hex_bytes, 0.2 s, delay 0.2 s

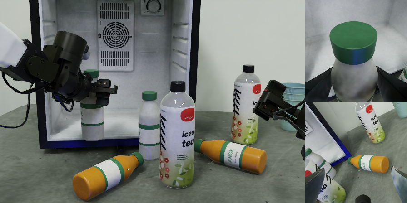R 229 169 541, -11 22 97, 86 51 -2, 88. L -147 185 773, 19 43 88, 98 1 -21, 56. Camera 346, 0 25 97, 100 0 0

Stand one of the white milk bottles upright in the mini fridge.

8008008008008008000008727CC8348B67F07B2854
